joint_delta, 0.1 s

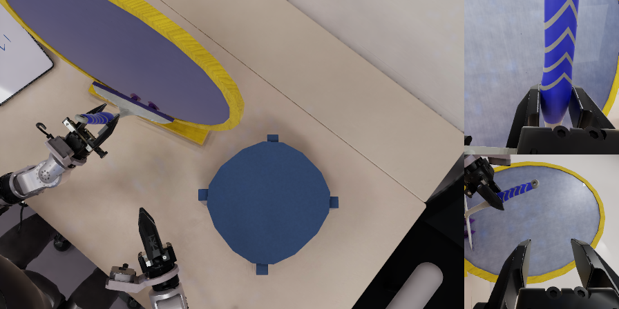R joints -25 -40 -25 -2 4 -48 45, 287 -151 298, 53 80 29, -7 -30 95, 44. L joints -37 14 -22 -14 -7 14 22, 392 40 240, 92 -16 35, -13 -98 -12, 28. Camera 326 -310 1189, 16 12 -98, 62 -78 1

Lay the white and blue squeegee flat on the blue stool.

R507544478491455499459501 L489469495419459583502472
